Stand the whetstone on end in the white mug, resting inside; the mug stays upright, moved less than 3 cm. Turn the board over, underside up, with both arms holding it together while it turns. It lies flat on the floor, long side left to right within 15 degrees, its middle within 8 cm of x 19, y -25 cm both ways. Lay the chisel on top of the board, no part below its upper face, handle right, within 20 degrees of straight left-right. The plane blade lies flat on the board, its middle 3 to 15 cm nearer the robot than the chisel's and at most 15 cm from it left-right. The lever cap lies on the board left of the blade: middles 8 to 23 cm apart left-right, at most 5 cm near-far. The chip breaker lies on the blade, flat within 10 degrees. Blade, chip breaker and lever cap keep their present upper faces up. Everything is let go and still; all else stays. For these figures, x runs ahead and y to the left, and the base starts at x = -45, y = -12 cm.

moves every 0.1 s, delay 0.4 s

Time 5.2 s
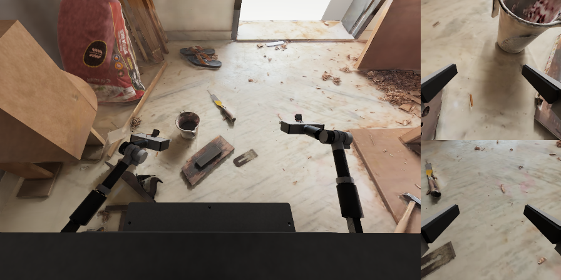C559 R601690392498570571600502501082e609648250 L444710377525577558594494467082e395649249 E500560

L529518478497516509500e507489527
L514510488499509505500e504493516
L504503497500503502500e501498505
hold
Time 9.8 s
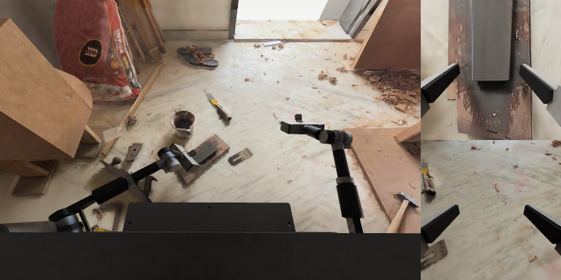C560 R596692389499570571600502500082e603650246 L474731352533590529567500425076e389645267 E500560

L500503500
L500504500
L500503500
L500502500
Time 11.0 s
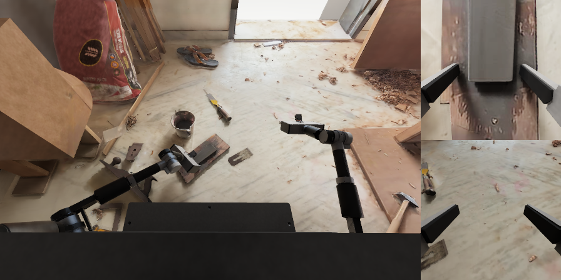C560 R596692389499570571600502500082e603650246 L474735353533590530567500425075e390645267 E500560

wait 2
L500499500500500500462
L500498500500500500462
L500498500500500500488
L500499500500500500489
L500500500500500500489
hold
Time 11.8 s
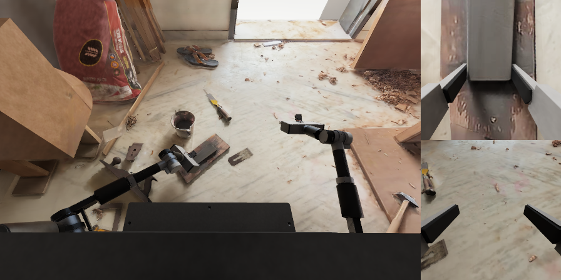C560 R596692389499570571600502500082e603650246 L474734352533590529567500425049e390646267 E500560

L500478500
L500457500
L501450501
L501448502
L501448502
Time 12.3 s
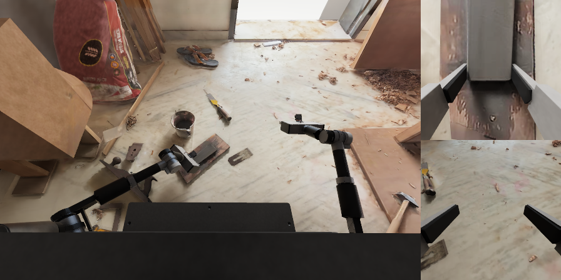C560 R596692389499570571600502500082e603650246 L474733351532590528566500425049e389645267 E500560

L501450501e499499503
L501449502e502498505
L500447502
L501449502
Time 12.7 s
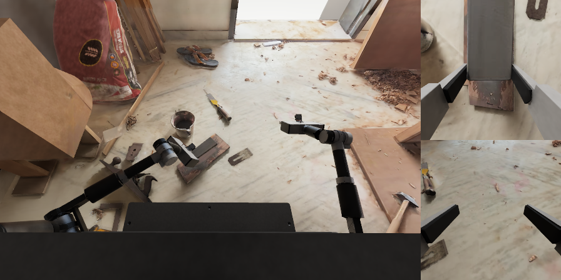C560 R596692389499570571600502500082e603650246 L474712351532590528567500425049e386645268 E500560

L501453501
L501473501
L502493502
hold
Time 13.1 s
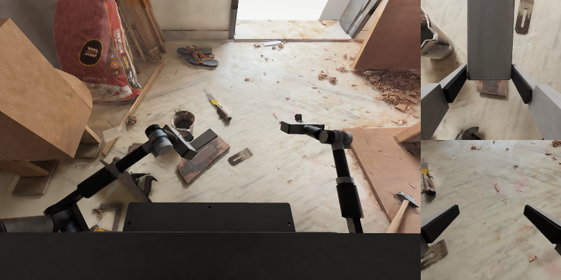C560 R596692389499570571600502500082e603650246 L473690351532591528566500425049e385643271 E500560

hold
hold
hold
Le500500499
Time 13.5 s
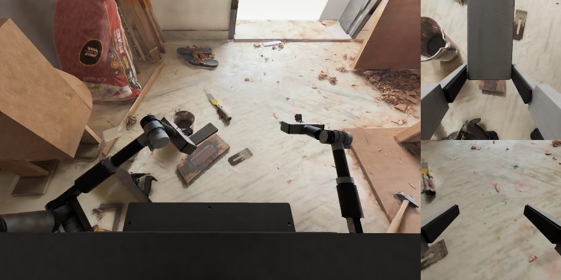C560 R596692389499570571600502500082e603650246 L473681351532590528566500425049e386642274 E500560

L500500502499497498490e500500500
L500500505498494497490e500500501
L500500507497492496490e501499501
L500500509497490495490e501499501
L500500511496488494490e501499502
L500500513494485493490e502499503
L500500515494483492490e503499503
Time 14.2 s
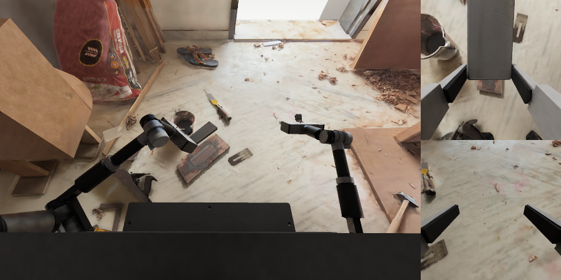C560 R596692389499570571600502500082e603650246 L473681353533590528571496430049e386642274 E500560

L500500516493482491490e502499503
L500500517492480490490e502498503
L499499519492479489490e502499503
L499499520491478488490e502499503
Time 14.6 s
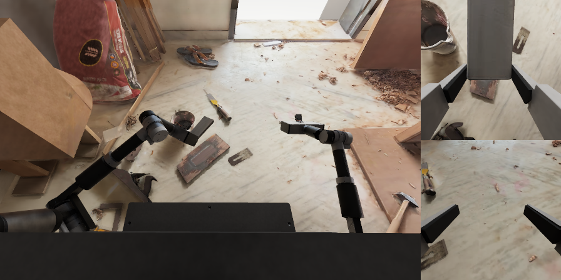C560 R596692389499570571600502500082e603650246 L474681357536589529582485444049e386641275 E500560

L499499521490476487490e503498504
L498498522489476486490e503498504
L497498522489476486490e503498504
L497498523488475485490e503498504
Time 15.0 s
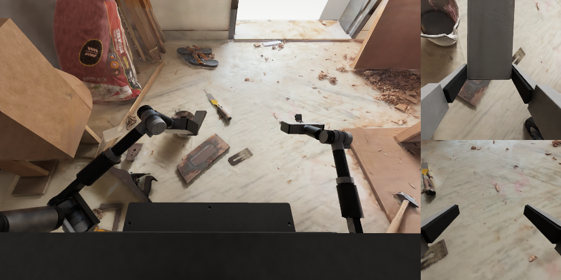C560 R596692389499570571600502500082e603650246 L474681365541586531591464479049e388641277 E500560

L497498524487474484490e504498504
L496497524487474484490e504498504
L495497523487475484490e503498504
L494497523487475484490e503498504
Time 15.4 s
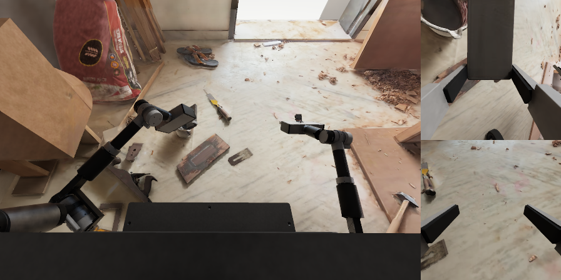C560 R596692389499570571600502500082e603650246 L473680374546582533583447516049e389640278 E500560

L494496523487475484490e504498504
L494496523487477483490e504498504
L494497522487477483490e504498504
L493497521486477483490e504498504
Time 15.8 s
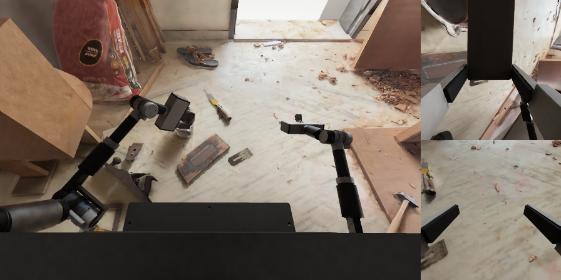C560 R596692389499570571600502500082e603650246 L471679386553576537547437562049e390639280 E500560

L493496520487479483490e504498504
L492496520488480484490e503498504
L493497518488481485490e503498504
L493498516489483485490e503498503
